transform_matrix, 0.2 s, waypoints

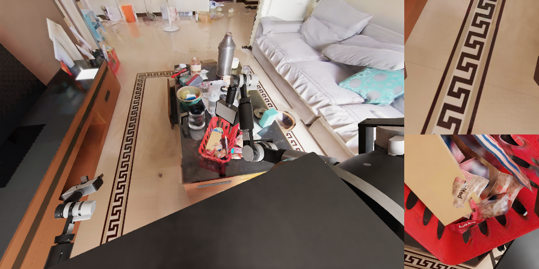R 549 -346 211, -16 9 -98, -93 -33 12, 74. L 616 470 32, 72 1 -69, 3 -100 1, 74. Base. Head -23 54. Camera 133 -27 867, 53 -22 -82, -38 -93 1
right matrix: 0.317 -0.935 -0.160 0.549 -0.938 -0.334 0.095 -0.346 -0.142 0.120 -0.983 0.211; gripper: 0.074
left matrix: 0.690 0.026 0.724 0.616 0.023 -1.000 0.014 0.470 0.724 0.007 -0.690 0.032; gripper: 0.074
base: 0.000 0.000 0.000
head: -0.398 0.948

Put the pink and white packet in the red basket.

right matrix: 0.132 -0.984 -0.122 0.524 -0.991 -0.132 -0.011 -0.390 -0.006 0.123 -0.992 0.223
